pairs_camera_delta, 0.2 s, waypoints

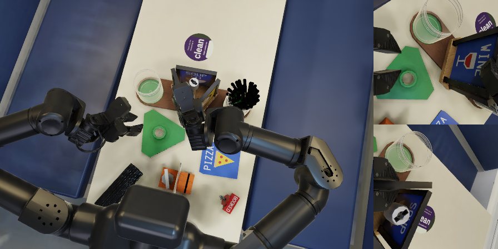R -19 -109 1084, -22 -51 83, 94 -33 5, 14. L -177 -6 1115, 37 -9 93, 57 80 -15, 29. Camera 1259, -1 -17 -98

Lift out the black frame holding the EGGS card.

R: position x=-2 y=+3 z=+2 rotation rx=+0.0 ry=+0.1 rz=-0.1 grip=-14 | L: position x=+0 y=-1 z=-1 rotation rx=-0.1 ry=-0.1 rz=-0.1 grip=+1
